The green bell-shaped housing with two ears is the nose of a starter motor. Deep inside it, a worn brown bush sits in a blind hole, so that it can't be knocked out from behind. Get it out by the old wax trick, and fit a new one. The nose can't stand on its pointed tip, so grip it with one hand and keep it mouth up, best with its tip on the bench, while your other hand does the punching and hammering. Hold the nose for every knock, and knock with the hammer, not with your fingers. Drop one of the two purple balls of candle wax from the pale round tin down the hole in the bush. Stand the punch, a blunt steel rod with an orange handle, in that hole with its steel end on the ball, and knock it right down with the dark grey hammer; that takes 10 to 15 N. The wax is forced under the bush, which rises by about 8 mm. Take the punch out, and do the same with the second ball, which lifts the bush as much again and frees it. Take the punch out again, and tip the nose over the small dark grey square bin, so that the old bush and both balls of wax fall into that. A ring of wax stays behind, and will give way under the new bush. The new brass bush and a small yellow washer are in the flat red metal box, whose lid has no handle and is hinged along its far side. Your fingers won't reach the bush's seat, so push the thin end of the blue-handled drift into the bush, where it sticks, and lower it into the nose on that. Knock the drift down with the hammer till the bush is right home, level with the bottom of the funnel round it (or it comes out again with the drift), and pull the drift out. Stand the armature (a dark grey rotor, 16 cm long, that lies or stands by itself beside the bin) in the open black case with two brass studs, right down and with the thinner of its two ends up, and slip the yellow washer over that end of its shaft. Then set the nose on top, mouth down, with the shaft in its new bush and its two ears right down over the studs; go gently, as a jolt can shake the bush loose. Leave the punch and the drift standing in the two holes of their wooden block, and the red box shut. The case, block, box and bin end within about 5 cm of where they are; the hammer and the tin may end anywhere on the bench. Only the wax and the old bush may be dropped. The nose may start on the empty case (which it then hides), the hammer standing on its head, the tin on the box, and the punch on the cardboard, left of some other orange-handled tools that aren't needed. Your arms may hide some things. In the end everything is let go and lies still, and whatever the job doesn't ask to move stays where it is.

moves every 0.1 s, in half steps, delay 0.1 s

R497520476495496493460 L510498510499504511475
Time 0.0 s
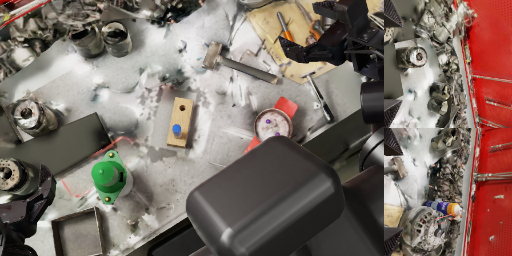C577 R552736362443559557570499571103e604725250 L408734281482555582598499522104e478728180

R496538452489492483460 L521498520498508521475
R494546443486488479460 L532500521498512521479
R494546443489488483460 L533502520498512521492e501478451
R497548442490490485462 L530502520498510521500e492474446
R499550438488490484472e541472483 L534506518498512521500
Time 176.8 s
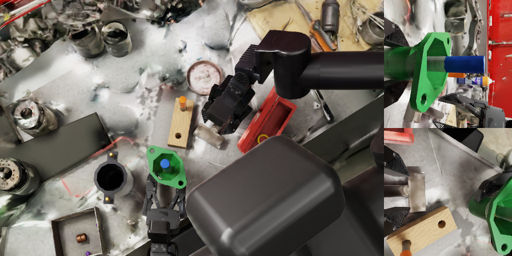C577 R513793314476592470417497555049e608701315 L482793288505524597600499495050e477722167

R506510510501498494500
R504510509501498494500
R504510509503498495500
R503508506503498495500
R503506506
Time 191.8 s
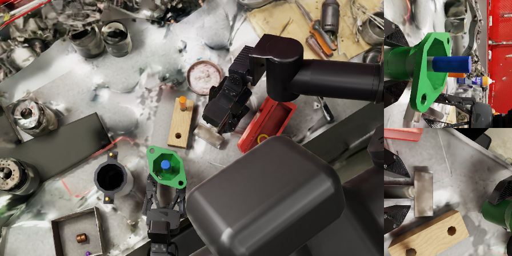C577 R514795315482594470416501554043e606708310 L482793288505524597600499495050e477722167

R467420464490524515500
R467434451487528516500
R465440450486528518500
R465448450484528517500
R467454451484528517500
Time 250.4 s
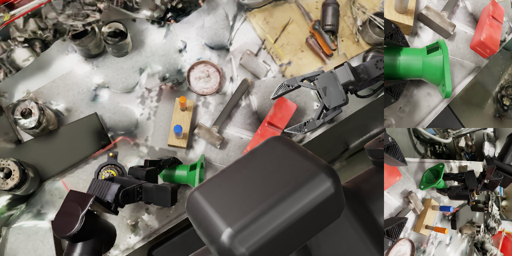C577 R547766314418547469464500593079e636671305 L490801284556578527499534406050e439719187

L500454500501500503490
L489436499510504512490
L480434494516506520490
L471436491519508528490
L472438489520510531490
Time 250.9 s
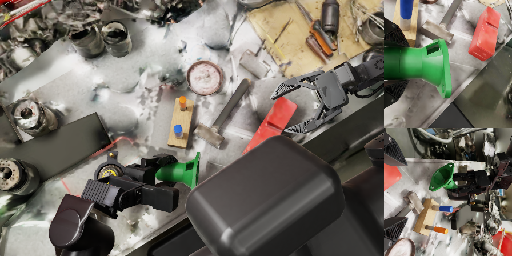C577 R547766314418547469464500593079e636671305 L485787284545583533491542410050e435714182

L469436495520510531490
L467436498518510530490
L465432502517508532490
L467432503517508532490
L469432504517508532490
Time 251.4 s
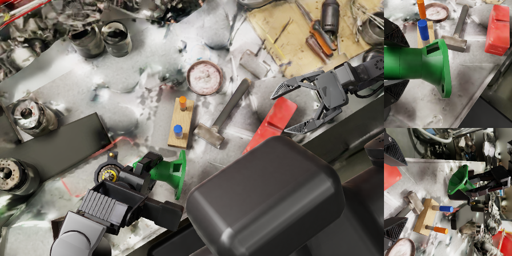C577 R547766314418547469464500593079e636671305 L476771284522586545470550419050e429706175

L464432504518508534490
L466432504516508534490
L469436504516508534490
L467440507516506534490
L468444505514506533490
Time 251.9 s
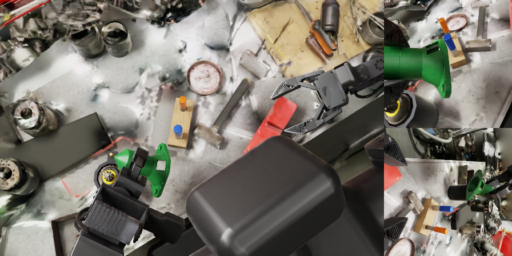C577 R547766314418547469464500593079e636671305 L465755286498582557448548429050e425700173

L470448502514506533490
L472452497513506534490
L477460492512504536490
L480466491511504535490
L481478492510504532490
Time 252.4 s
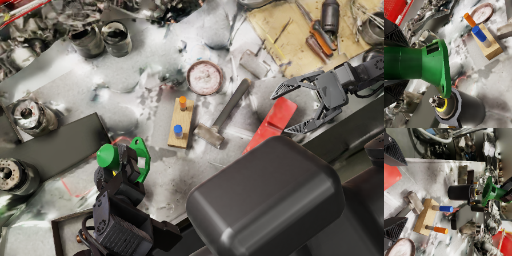C577 R547766314418547469464500593079e636671305 L456743286474569567431535437050e424697171

L478482495509504534490
L482496486506504535490
L486500484509502534490
L489516478507502533490
L491524479504502534490
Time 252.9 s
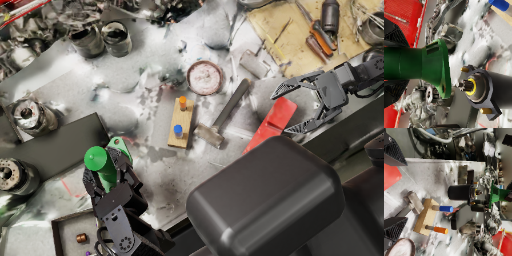C577 R547766314418547469464500593079e636671305 L449740284454549574421515441050e427698167

L492538480502500530490
L497544485503500524490
L499536488500500516490
L502530492
L503522499
